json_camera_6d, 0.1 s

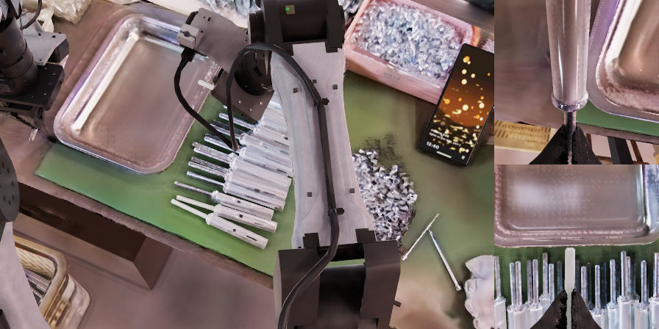R -29 -96 790, -44 14 89, 43 -84 35, 5. L -291 -61 841, -1 52 85, 98 16 -8, 5. Camera 813, 0 -41 -91
{"right": {"position": [-0.029, -0.096, 0.790], "rotation": [-0.789, -0.530, -0.310, 0.425, -0.836, 0.346], "gripper": 0.005}, "left": {"position": [-0.291, -0.061, 0.841], "rotation": [0.182, -0.836, 0.518, 0.983, 0.162, -0.083], "gripper": 0.005}}

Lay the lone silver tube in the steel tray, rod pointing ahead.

{"right": {"position": [-0.027, -0.077, 0.785], "rotation": [-0.588, -0.793, -0.160, 0.613, -0.565, 0.552], "gripper": 0.000}, "left": {"position": [-0.241, -0.087, 0.827], "rotation": [-0.220, -0.850, 0.479, 0.975, -0.211, 0.074], "gripper": 0.000}}
